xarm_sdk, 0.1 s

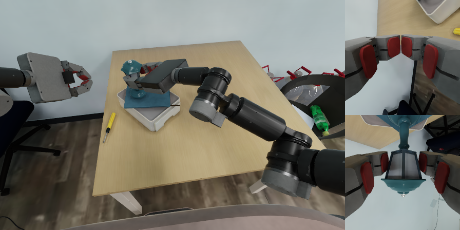R 662 90 225, 66 60 -44, -69 72 -5, 61. L 687 295 194, 72 -24 -65, -68 -10 -72, 6. Base. Head -7 52. Camera 77 -9 672, 61 -7 -79, -12 -99 0
right.set_servo_cartesian([661.5, 89.9, 225.3, -173.4, 63.5, -130.2])
right.set_gripper_position(487)
left.set_servo_cartesian([686.6, 294.6, 194.0, -131.9, -13.9, -96.5])
left.set_gripper_position(51)
base.move(0.0, 0.0, 0.0)
head.move(-7.0, 51.5)

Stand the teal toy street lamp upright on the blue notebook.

right.set_servo_cartesian([660.4, 90.4, 222.8, -173.9, 63.6, -130.6])
left.set_servo_cartesian([686.8, 294.5, 194.1, -131.8, -13.9, -96.4])
left.set_gripper_position(49)
head.move(-6.9, 51.5)
